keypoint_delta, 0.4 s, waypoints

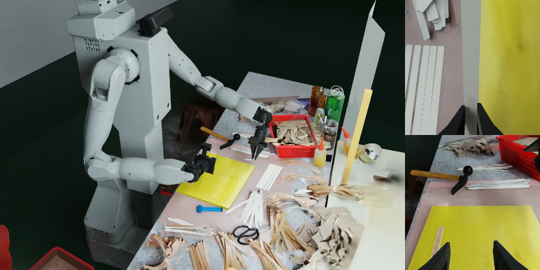R 42 1181 1524, 41 29 86, 90 1 -43, 40. L 258 1227 1592, -25 82 -52, -90 0 44, 11. Camera 1327, 0 56 83, 100 0 0

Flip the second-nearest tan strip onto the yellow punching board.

R556505491498425511507424508 L464496528480431436461431445
